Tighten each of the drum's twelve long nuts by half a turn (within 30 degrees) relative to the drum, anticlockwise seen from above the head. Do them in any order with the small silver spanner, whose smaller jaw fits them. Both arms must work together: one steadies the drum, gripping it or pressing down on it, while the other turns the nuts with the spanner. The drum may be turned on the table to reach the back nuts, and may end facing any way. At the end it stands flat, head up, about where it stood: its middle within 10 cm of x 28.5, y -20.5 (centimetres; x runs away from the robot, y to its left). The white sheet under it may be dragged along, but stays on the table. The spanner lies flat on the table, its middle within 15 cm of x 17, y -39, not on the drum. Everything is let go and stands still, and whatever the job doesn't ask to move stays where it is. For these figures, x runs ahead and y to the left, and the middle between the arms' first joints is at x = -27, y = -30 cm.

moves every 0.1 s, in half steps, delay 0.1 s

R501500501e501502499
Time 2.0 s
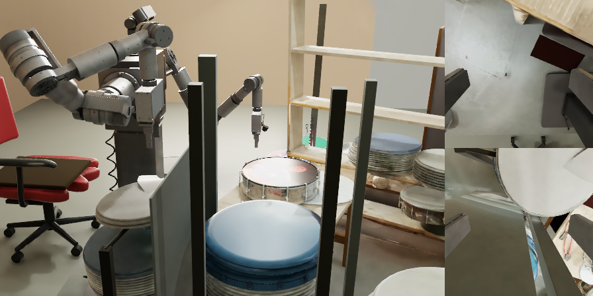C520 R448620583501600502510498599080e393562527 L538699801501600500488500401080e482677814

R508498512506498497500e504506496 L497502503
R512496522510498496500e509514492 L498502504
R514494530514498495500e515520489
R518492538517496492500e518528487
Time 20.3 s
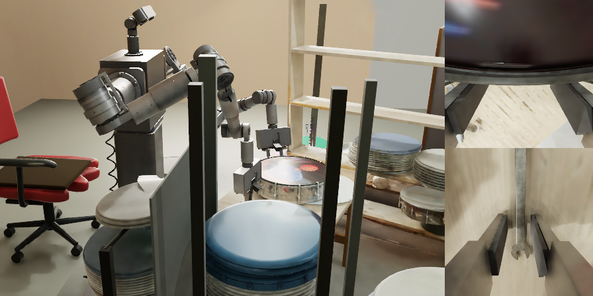C520 R523719681505600507451508413018e496581629 L558709758509596474405501470050e491668818

R499504501 L500500500500500500530
R500500500 L500500500500500500530
L500500500500500500530
L500500500500500500530
R499498499 L500500500500500500530
R500496500 L500500500500500500530
R500494500 L500500500500500500530
R500496500 L500500500500500500530
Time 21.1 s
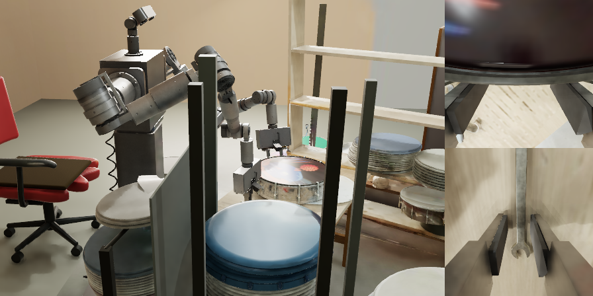C520 R523719681504600507451508413018e497582628 L558709758509596474405501470050e491668818

L500500500500500500530
L500500500500500500530
L500500500500500500530
R500500500500500500495 L500500500500500500530
R500500500500500500495 L500500500500500500530
R501500499500500500493 L500500500500500500530
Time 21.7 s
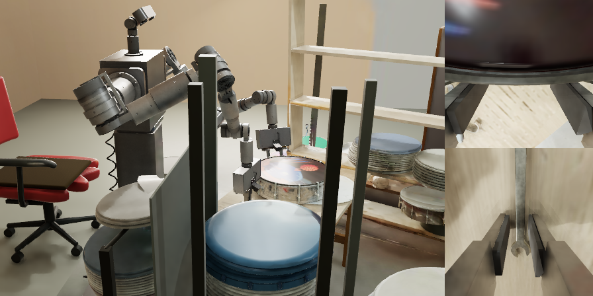C520 R523719681504600507451508413014e497582627 L558709758509596474405501470050e491668818

R500500500500500500494e505510488 L500500500500500500530
Re505510488 L500500500500500500530
L500500500500500500530
L500500500500500500530
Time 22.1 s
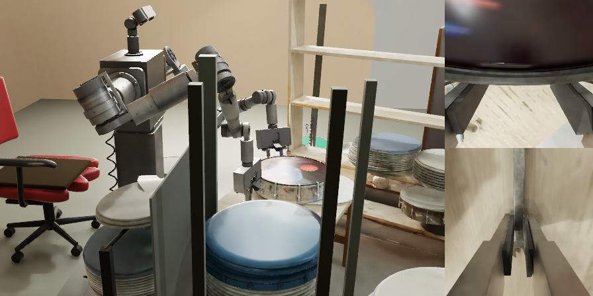C520 R523718681504600507451508413007e497583626 L558709758509596474405501470050e491668818

L500500500500500500530
L500500500500500500530
L500500500500500500530
L500500500500500500530
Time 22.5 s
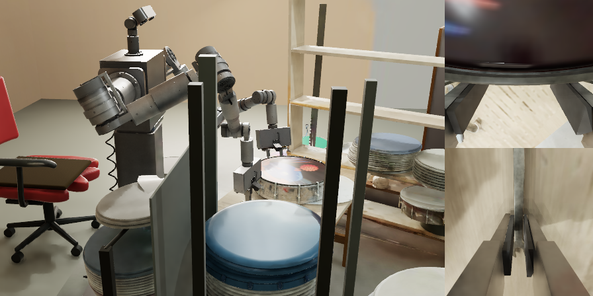C520 R523718681504600507451508413007e497583626 L558709758509596474405501470050e491668818

L500500500500500500530
L500500500500500500530
L500500500500500500530
R500502500 L500500500500500500530
L500500500500500500530
L500500500500500500530
L500500500500500500530
R501506501 L500500500500500500530
R501508501 L500500500500500500530
R500504500 L500500500500500500530
L500500500500500500530
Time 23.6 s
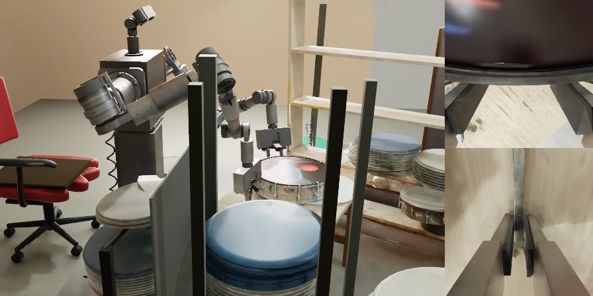C520 R523719681504600507451508413007e497584626 L558709758509596474405501470050e491668818

L500500500500500500530
L500500500500500500530
R501500499 L500500500500500500530
L500500500500500500530
L500500500500500500530
R499500499 L500500500500500500530
L500500500500500500530
L500500500500500500530
L500500500500500500530
L500500500500500500530
L500500500500500500530
L500500500500500500530
L500500500500500500530
L500500500500500500530
L500500500500500500530
L500500500500500500530
L500500500500500500530
L500500500500500500530
R497494503500500500495 L500500500500500500530
R493488504500500500495 L500500500500500500530
R477490510499500501495 L500500500500500500530
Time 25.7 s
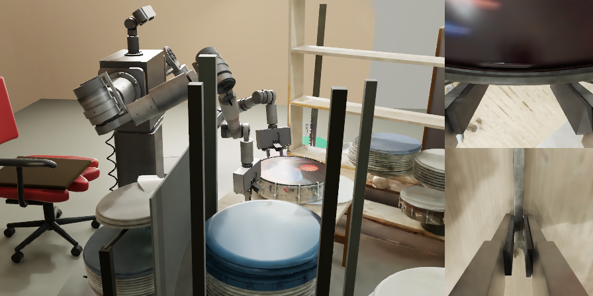C520 R523719681504600507451508413006e497584626 L558709758509596474405501470050e491668818

R464492519499500501495e501502501 L500500500500500500530
R448496528496498501495e500506508 L500500500500500500530
R433500533497498503506 L500500500500500500530
R427500536497496503500 L500500500500500500530
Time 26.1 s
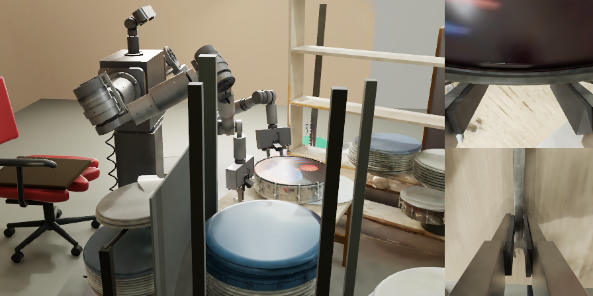C520 R514718685503600505450506413006e497583628 L558709758509596474405501470050e491668818

R429500535494496503500 L500500500500500500530
R433500533494498503500e499518523 L500500500500500500530
R433500533e504530510 L500500500500500500530
R445506528500498503500 L500500500500500500530
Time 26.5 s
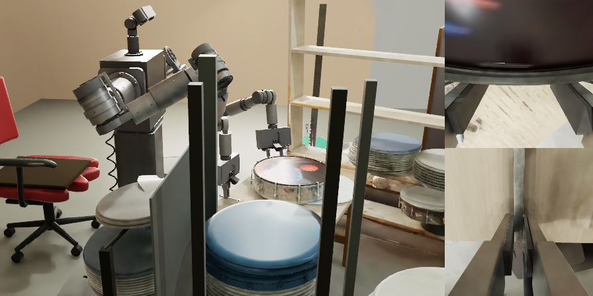C520 R500717692502600501452502413006e496584635 L558709758509596474405501470050e491668818

R458510522 L500500500500500500530
R477510513 L500500500500500500530
R490510504499500501500 L500500500500500500530
R497504500 L500500500500500500530
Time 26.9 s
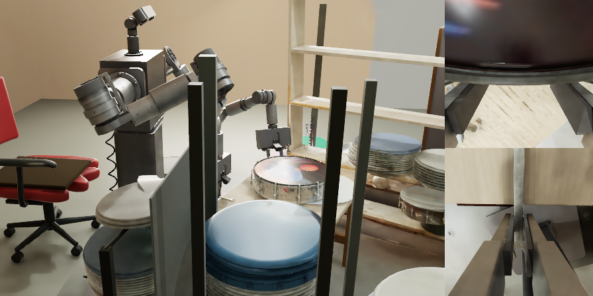C520 R493719695501600501452501412006e496589636 L558709758509596474405501470050e491668818

L500500500500500500530
L500500500500500500530
L500500500500500500530
R499500501501500501514 L500500500500500500530
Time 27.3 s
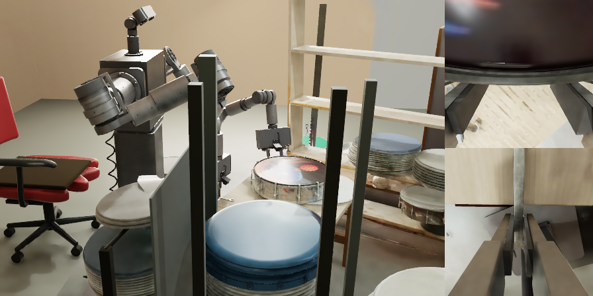C520 R493719695501600500452500412006e497590636 L558709758509596474405501470050e491668818

R499500501500500500507 L500500500500500500530
R499502501 L500500500500500500530
L500500500500500500530
R499502501 L500500500500500500530
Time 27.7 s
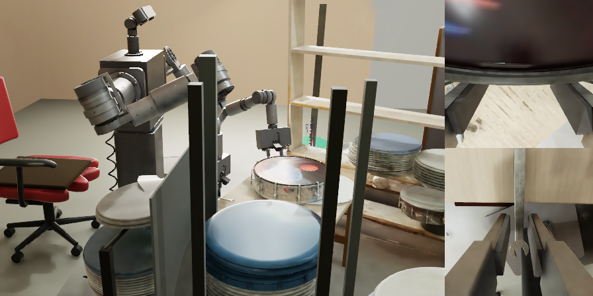C520 R492720696501600500452500412013e497590636 L558709758509596474405501470050e491668818

R499504501 L500500500500500500530
R499504501 L500500500500500500530
R500504500 L500500500500500500530
R500504500 L500500500500500500530
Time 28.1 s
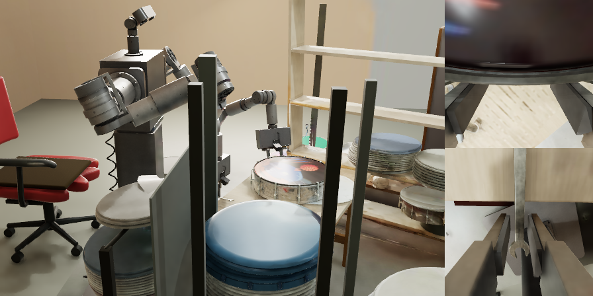C520 R492720696501600500452500412013e497591636 L558709758509596474405501470050e491668818

R500506500 L500500500500500500530
R500506500 L500500500500500500530
L500500500500500500530
L500500500500500500530
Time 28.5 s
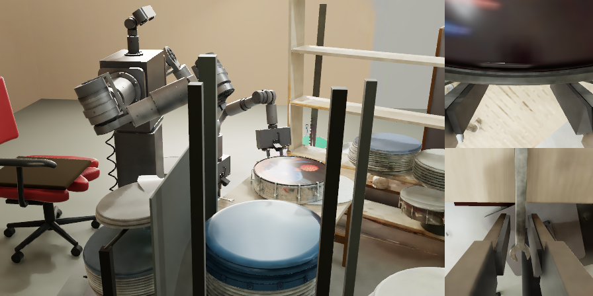C520 R492721696500600500452500412013e497592636 L558709758509596474405501470050e491668818

L500500500500500500530
L500500500500500500530
R500500500500500500495 L500500500500500500530
R500500500500500500495 L500500500500500500530
L500500500500500500530
L500500500500500500530
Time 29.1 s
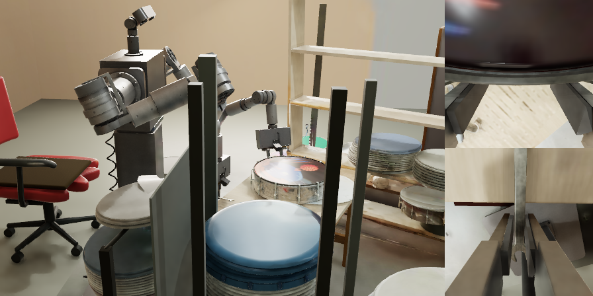C520 R492721696500600500452500412008e497592636 L558709758509596474405501470050e491668818

L500500500500500500530
L500500500500500500530
L500500500500500500530
L500500500500500500530
L500500500500500500530
L500500500500500500530
R499500501500500500495 L499490499504500499530
R500500500500500500495 L497480497507500496530
R500500500501500501495 L493480495506502495530
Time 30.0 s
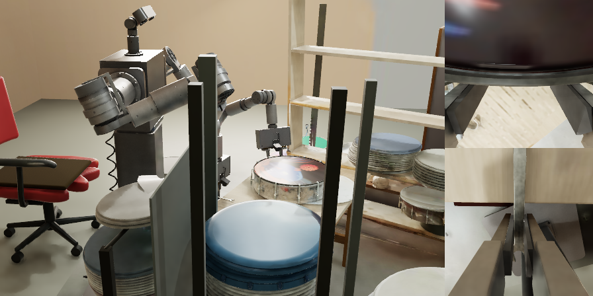C520 R492721696501600500452500412006e497592636 L557708758509597477405501469050e492668818

R500500500501500501495 L489484497506506495530
R500486500500500500495 L484490501503508497530
R499472501500500500506 L480496502501510499530
R500464500500512500500e493460507 L479498503501512499530
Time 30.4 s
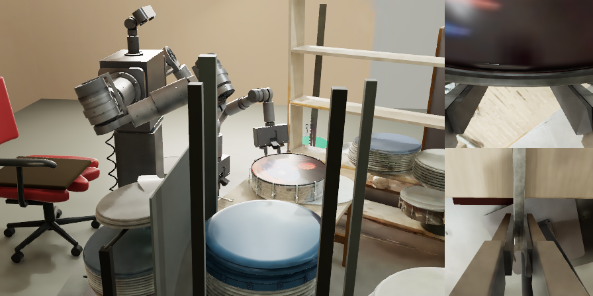C520 R491720696500600500452500412006e497592635 L554706759510597480405504470050e492668818

R503462500499526499500e491454508 L476500503500512500530
R507468499496542498500 L474500504500512500530
R503478500497556500500 L476498506500510500530
R501490501497570500500 L477500504500510500530
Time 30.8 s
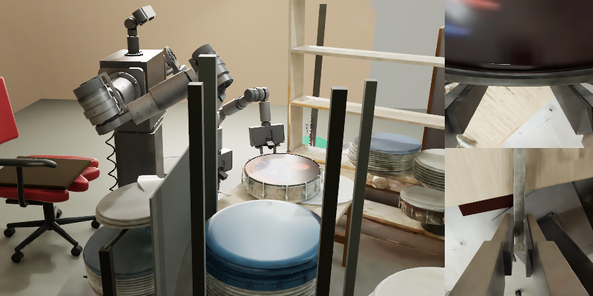C520 R491713696499600498431498428006e496585636 L549706759509597479403504476050e490670820

R501498501497582500500 L477500504500510500530
R500500503494590500500 L483508505496510501530
R500500503494594500500 L487518504494508503530
R502500509497596500500 L491520505494504503530
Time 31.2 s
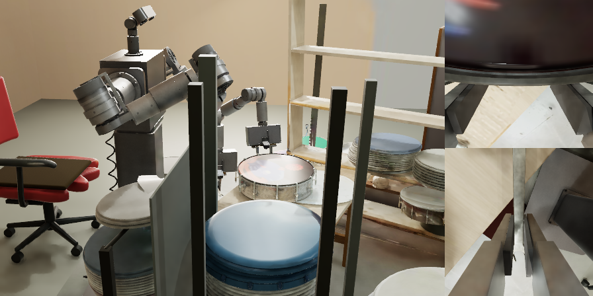C520 R492712695499600495402498478006e496586637 L546706760507597478402503481050e488671822

R508500506496600501500 L496518504494504503530
R512502511496598501500 L498510504497504503530
R516502512494594500500 L499502501500502500530
R516506515496588501500 L499500499500502500530
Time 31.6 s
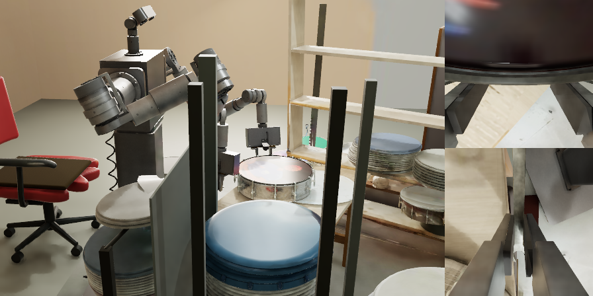C520 R495712697495600494420500560006e496590637 L545709761506596474402501483050e486672824

R516508515497580500500 L499500499500502500530
R515508514497568500500 L500500500500502500530
R514508512499556501500 L500500500500502500530
R511506509499538501500 L499500499500502500530
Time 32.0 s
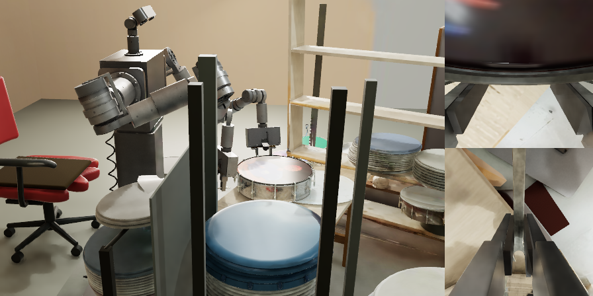C520 R498713701492600495467502594006e497595637 L545709761505596474402501483050e486672824

R505504506499524501500 L499500499500502500530
R501502504500512500500 L500500500500500500530
L500500500500500500530
L500500500500500500530
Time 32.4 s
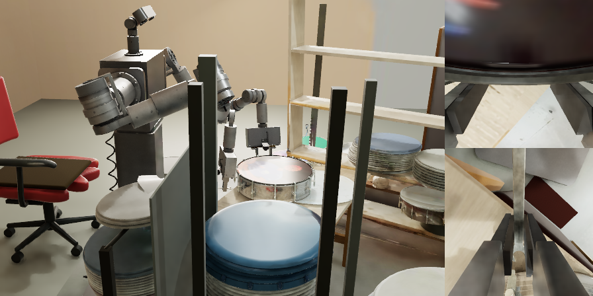C520 R499714702491599496483503598006e497597637 L545709761505596474402501483050e486672824

L500500500500500500530
L500500500500500500482
L500500500500500500482
L500500500500500500488
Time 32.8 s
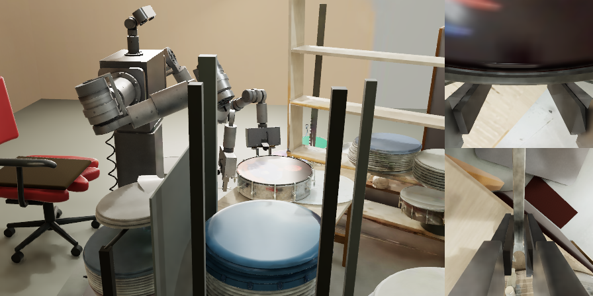C520 R500714702491599496483503598006e497597637 L545709761505596474401501483045e486672824

hold
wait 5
L498490507503500500500
L496478514
L498464515506500500500
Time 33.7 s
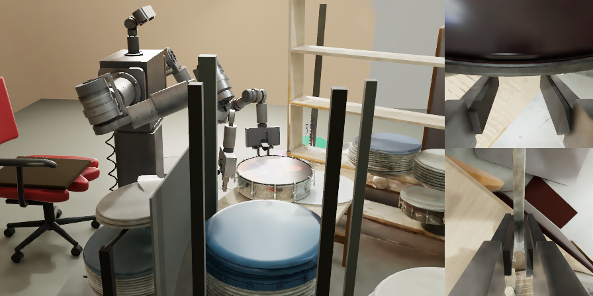C520 R499714702491599496483503598006e497597637 L544708762504597475401500483033e486672824

L501456516508500500500
L502450511508500500500
L502450509508500500500
L506458503507498499500
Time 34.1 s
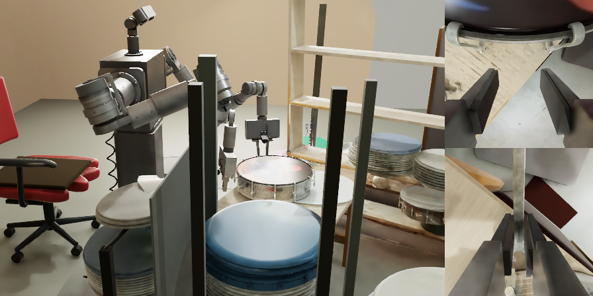C520 R499714702491599496483503598006e497597637 L543701766503598481402499482033e490668824

L506464495506496500500
R501500499 L510480478506494503500
R504500499 L516492461508490503500
R508500500 L517496450508486503500
